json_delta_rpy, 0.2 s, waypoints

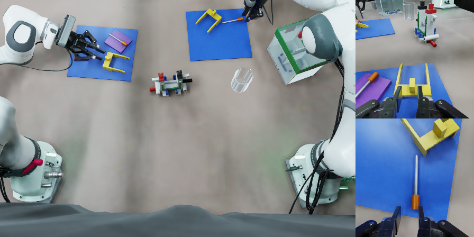R 638 -303 35, -9 23 -97, 96 27 -3, 30. L 429 317 60, -20 -84 -50, -97 24 -1, 28. Camera -172 1 1146, 29 0 -96, 1 -100 1

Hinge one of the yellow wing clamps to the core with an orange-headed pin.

{"right": {"position": {"x": 7.0, "y": 8.2, "z": -11.2}, "rotation": {"roll": 1.9, "pitch": -1.1, "yaw": -0.5}, "grip": 0.35}, "left": {"position": {"x": -5.6, "y": -9.7, "z": -4.0}, "rotation": {"roll": 0.9, "pitch": 0.7, "yaw": -0.3}}}
